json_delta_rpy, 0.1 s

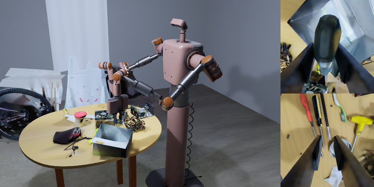R 472 -222 110, -13 1 -99, 0 100 1, 19. L 590 294 169, 1 -3 -100, 93 36 -1, 29. Camera 950 1673 872, -32 -88 -34, -94 35 0

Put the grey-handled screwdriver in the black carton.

{"right": {"position": {"x": 0.0, "y": -5.6, "z": -22.4}, "rotation": {"roll": 0.0, "pitch": -0.5, "yaw": 3.7}, "grip": 0.24}, "left": {"position": {"x": 2.3, "y": 8.3, "z": -1.5}, "rotation": {"roll": 0.1, "pitch": 0.1, "yaw": 1.6}, "grip": 0.00}}
